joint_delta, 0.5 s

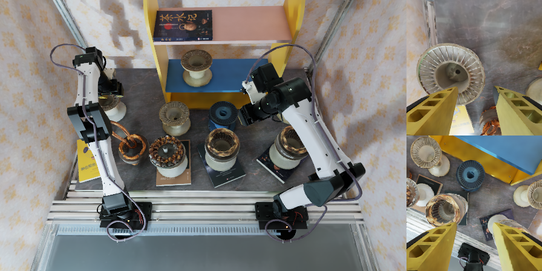R joints 26 82 97 -82 1 0, 272 -174 282, 35 16 -92, 43 -90 0, 56. L joints 17 135 135 -80 3 8, 483 410 132, 18 1 -98, 9 -100 1, 54. Camera -177 -13 949, 48 1 -87, 0 -100 -1

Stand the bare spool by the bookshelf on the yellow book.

L498513409604497500501
